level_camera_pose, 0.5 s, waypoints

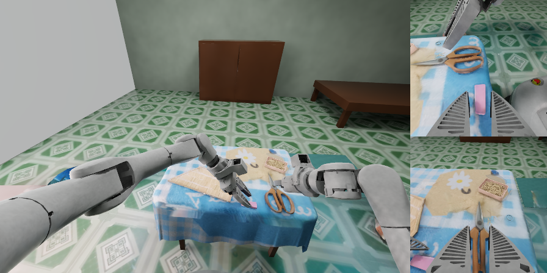R 337 565 499, 2 77 64, 100 0 -3, 41. L 189 615 454, 63 76 -14, -22 0 -98, 46. Base. Camera 649, 0 54 84, 100 0 0
R584641375502577564600500497041 L547654364563576486478500402046 B500500500

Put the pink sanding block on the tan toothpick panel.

R584641375502577564600500497042 L548656363563576486478500402048
